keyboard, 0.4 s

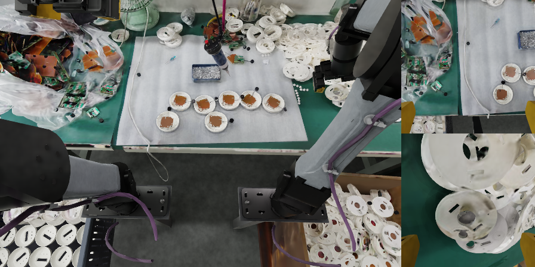R 414 504 413, 41 91 -1, 91 -40 -11, 83. L -212 246 369, 3 88 48, 100 -1 -4, 93. Camera 768, 0 89 45, 100 0 0

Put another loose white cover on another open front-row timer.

R> d5 f14 w3 k1 j1
